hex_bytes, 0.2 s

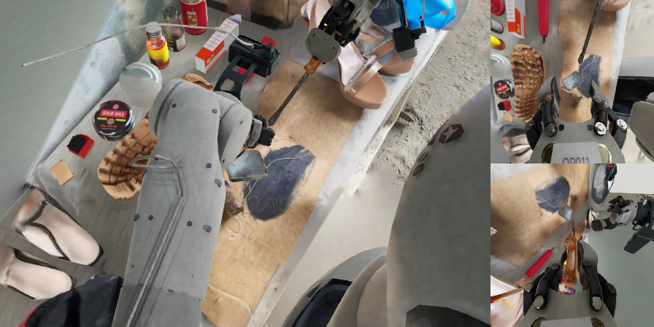R 122 710 554, -57 53 -63, -36 -85 -39, 16. L 8 730 437, 25 83 49, 89 0 -45, 58. Camera 869, 0 89 45, 100 0 0

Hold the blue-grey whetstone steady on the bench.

7F476A7638DC7E4800FFF7917F28648F67E76846F4
